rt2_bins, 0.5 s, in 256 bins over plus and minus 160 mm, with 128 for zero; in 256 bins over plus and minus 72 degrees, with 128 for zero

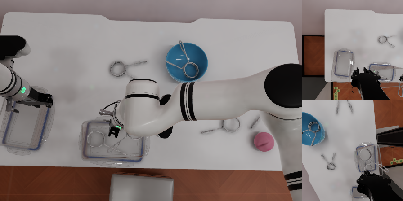R 273 84 143, 6 27 -96, -99 16 -1, 4. L 321 288 155, 0 -1 -100, 2 -100 1, 26. Camera 160 -8 846, 25 -2 -97, 2 -100 3

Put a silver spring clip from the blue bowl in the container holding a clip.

0 124 134 81 128 131 121 255 128 128 128 128 128 128 149
